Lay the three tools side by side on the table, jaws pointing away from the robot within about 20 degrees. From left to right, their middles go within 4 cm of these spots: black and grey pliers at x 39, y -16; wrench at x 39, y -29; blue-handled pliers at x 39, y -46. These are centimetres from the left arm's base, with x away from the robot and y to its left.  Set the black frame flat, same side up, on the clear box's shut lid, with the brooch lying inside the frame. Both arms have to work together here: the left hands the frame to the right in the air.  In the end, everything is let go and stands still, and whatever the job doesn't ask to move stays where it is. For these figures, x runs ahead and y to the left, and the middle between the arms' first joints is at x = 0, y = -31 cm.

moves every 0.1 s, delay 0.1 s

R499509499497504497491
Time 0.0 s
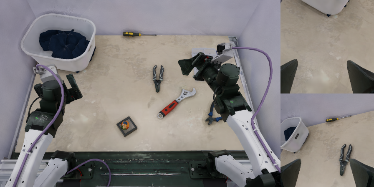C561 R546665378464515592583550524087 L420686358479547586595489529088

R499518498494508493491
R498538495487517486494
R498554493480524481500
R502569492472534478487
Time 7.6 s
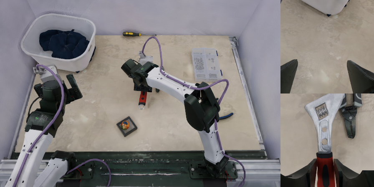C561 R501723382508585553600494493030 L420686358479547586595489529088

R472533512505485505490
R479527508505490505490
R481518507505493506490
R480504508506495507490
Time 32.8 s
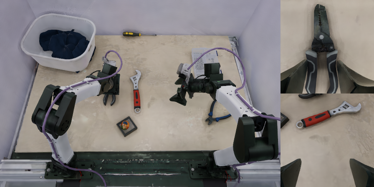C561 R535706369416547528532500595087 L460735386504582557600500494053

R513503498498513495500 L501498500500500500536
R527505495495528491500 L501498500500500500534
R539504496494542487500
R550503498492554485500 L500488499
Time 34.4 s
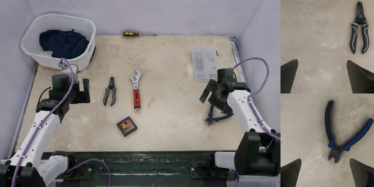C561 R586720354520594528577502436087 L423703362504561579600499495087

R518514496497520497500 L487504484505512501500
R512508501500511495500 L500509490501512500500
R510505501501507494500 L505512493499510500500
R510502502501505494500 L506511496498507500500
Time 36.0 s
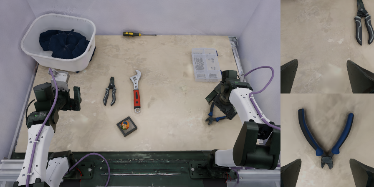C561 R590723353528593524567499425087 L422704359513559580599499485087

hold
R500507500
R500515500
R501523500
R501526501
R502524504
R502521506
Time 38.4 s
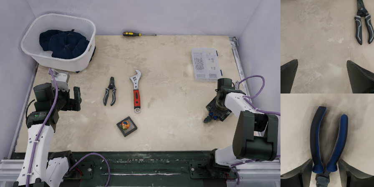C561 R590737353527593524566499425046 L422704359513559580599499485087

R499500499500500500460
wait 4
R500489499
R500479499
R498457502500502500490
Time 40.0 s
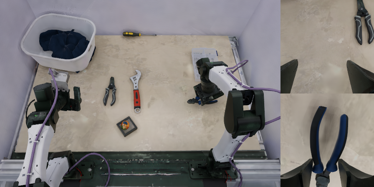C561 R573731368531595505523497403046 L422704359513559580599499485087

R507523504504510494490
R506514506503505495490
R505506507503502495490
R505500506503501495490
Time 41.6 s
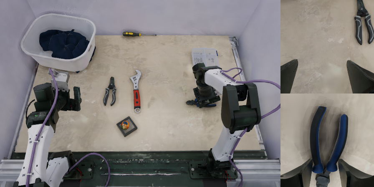C561 R575736369536593505516499401046 L422704359513559580599499485087

hold
hold
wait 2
R500500500500499500540
R500499500500499500540
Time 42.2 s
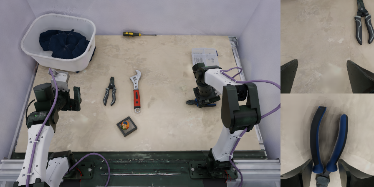C561 R575736369536593505516499401046 L422704359513559580599499485087

R500499500500499500540
R500500499500499500507
R499490498
R497480498
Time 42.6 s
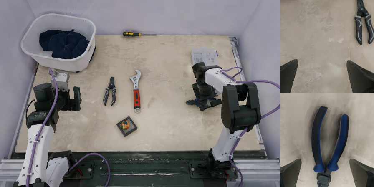C561 R575736370536593505516499401087 L422704359513559580599499485087

R494457497
R492438497
R492437496501485500500
R495447492499471499500
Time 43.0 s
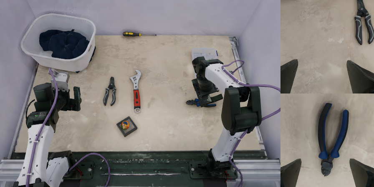C561 R572721373536593510519503402087 L422704359513559580599499485087

R498472487497454497500
R500489490496443496500
R499499494498436496500
R496504499500432497500
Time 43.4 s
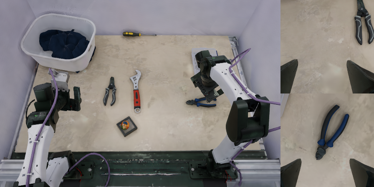C561 R573714369532592522559498419087 L422704359513559580599499485087

R495504505502430499489
R495502510504429501489
R495501512505429502492
R494502512506429503500
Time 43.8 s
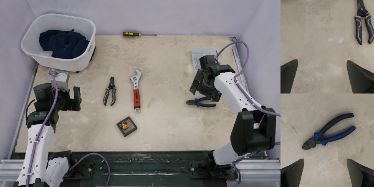C561 R572714368515593535595496469077 L422704359513559580599499485087

R492502510506428504500
R491502509507427505500
R490501508507427506500
R489501506507426507500
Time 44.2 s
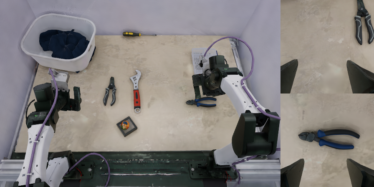C561 R573715369487592536592498538077 L422704359513559580599499485087

R487502505506426508500
R487501505505426509500
R487500503505428510500
R487500500504430511500
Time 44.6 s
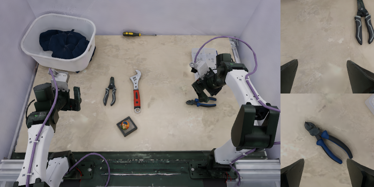C561 R573715371468592522557500582077 L422704359513559580599499485087

R487505496503438511500
R487511494501447512500
R488517492501464511500
R489519493501478510500
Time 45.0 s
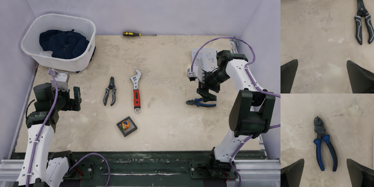C561 R572719371459591501507502600077 L422704359513559580599499485087

R491512496501489510500
R491509496500495509500
R491507497500498509500
R491506496499500509500
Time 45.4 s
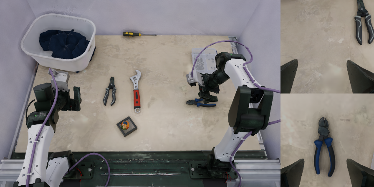C561 R571720371458591499497500600077 L422704359513559580599499485087

R491506496499501509500
R491506496499501509500
R492505497499501508500
R493502500500500506500
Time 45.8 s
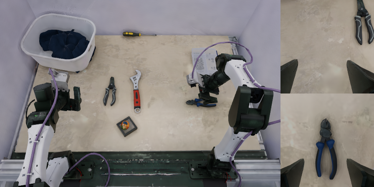C561 R571721369455589498497501600077 L422704359513559580599499485087

R495501502500500504500
R497500501
hold
hold
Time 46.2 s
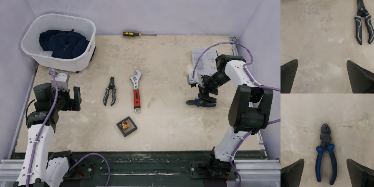C561 R569722370451587498497501600077 L422704359513559580599499485087

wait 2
R502507500
R502514500
R503523500
R503529499
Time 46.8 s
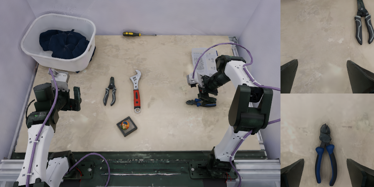C561 R569726369451587497497502600077 L422704359513559580599499485087

R502529501
R502526503
R502522505
R501519505
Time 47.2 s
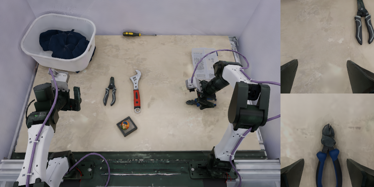C561 R570733369451587496497503600077 L422704359513559580599499485087

R501513504
R501507503
R501503502
R501502500
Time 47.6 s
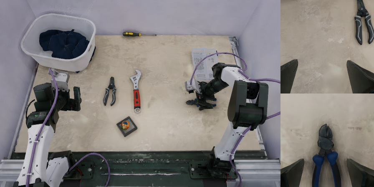C561 R570735370451587498497501600077 L422704359513559580599499485087

hold
R501502499
hold
hold
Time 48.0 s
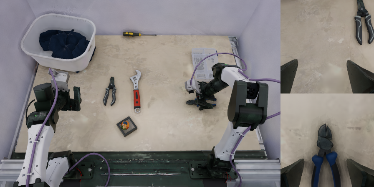C561 R570736370451587498497501600077 L422704359513559580599499485087

hold
R501500499500500500460
R501500499500500500460
R501500499500500500460
R501500500500500500460
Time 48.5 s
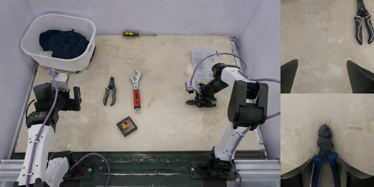C561 R570736370451587498497501600046 L422704359513559580599499485087

R501500500500500500460
R501500500500500500460
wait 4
R500490500
R500480500
R498457501500502499490
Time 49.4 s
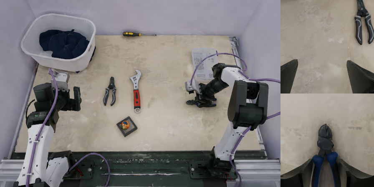C561 R570736369451587497497501600046 L422704359513559580599499485087

R496435504501504499490
R484437515502519499490
R472448519502534499490
R461470520500546500490
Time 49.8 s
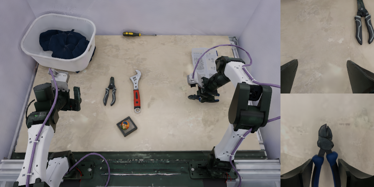C561 R569723372452588504508500600046 L422704359513559580599499485087

R455484525500553501490
R456491531501558501490
R459490538503561501490
R460486544507562501490
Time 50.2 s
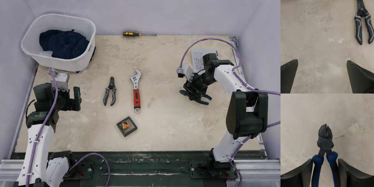C561 R555724376462590520556505583046 L422704359513559580599499485087

R460484546509563501490
R460485545509564501490
R460487546509564501490
R461493548509562501490
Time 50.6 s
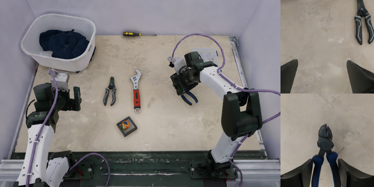C561 R544725382482592534590501544046 L422704359513559580599499485087

R462496549511560501490
R474508540512545502490
R484519530512531502490
R493519521512519502490
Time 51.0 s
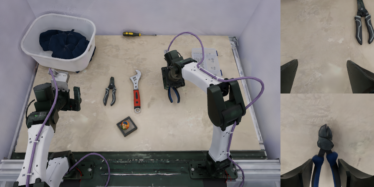C561 R537731389497592539599498510046 L422704359513559580599499485087

R494515519512512502490
R492504519511508502490
R491497519511505502490
R492497515509504501490
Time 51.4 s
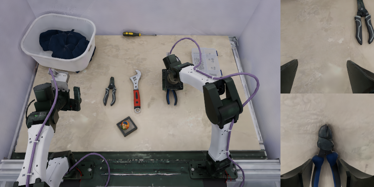C561 R538736390500591542600499503046 L422704359513559580599499485087

R492497513508504501490
R493497511507504500490
R493497511506503500490
R493497509506503500490
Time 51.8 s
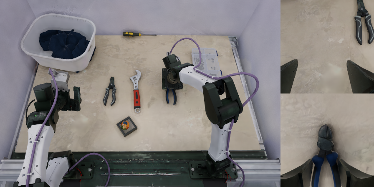C561 R537736392500589545600499501046 L422704359513559580599499485087

R494497507504502500490
R495497506503501501490
R496497504
R496498504
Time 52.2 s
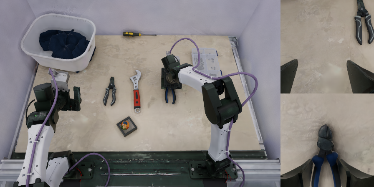C561 R537736393501589546600499500046 L422704359513559580599499485087

R497497504
R498498502
R499498501
R500498501
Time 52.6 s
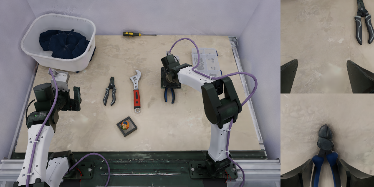C561 R536736393501588548600499499046 L422704359513559580599499485087

R500498501
R500498501
R500498501
R500498501
R500498501
R500498501
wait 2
R500498500500500500540 L511502496501504500500
R500498500500500500540 L521505492501508500500
R500498500500500500540 L544510483502518499500
R500498500500500500507 L563517475502526499500
